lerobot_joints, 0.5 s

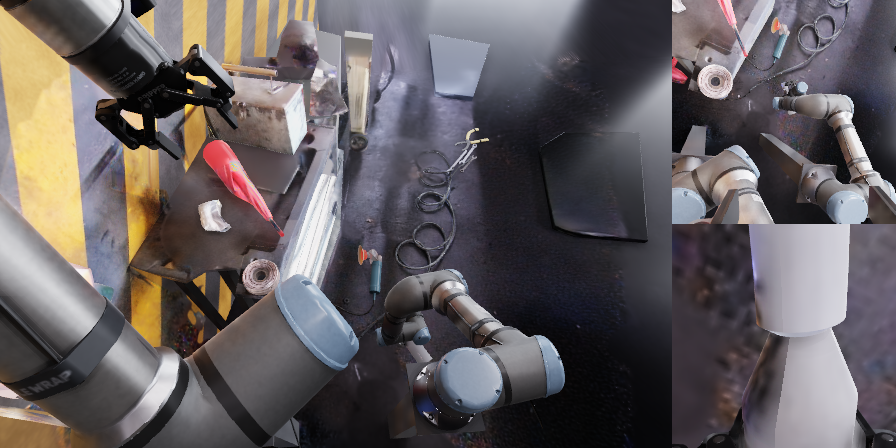R joints -82 -222 -49 -12 86 -18, 360 -354 91, -22 -11 -97, 44 -90 0, 66. L joints -51 -72 -48 -157 71 28, 241 163 1530, 11 -33 -94, 19 -92 34, 87. Camera -126 5 1850, 57 -2 -82, -6 -100 -2
{"right_j1.pos": -82.3, "right_j2.pos": -222.0, "right_j3.pos": -49.5, "right_j4.pos": -12.1, "right_j5.pos": 85.6, "right_j6.pos": -18.1, "right_grip.pos": 76, "left_j1.pos": -51.1, "left_j2.pos": -72.0, "left_j3.pos": -47.9, "left_j4.pos": -157.4, "left_j5.pos": 71.4, "left_j6.pos": 27.8, "left_grip.pos": 99}

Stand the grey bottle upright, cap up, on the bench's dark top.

{"right_j1.pos": -82.3, "right_j2.pos": -220.1, "right_j3.pos": -52.6, "right_j4.pos": -10.7, "right_j5.pos": 85.6, "right_j6.pos": -18.1, "right_grip.pos": 31, "left_j1.pos": -51.1, "left_j2.pos": -72.0, "left_j3.pos": -47.9, "left_j4.pos": -157.4, "left_j5.pos": 71.4, "left_j6.pos": 27.8, "left_grip.pos": 99}
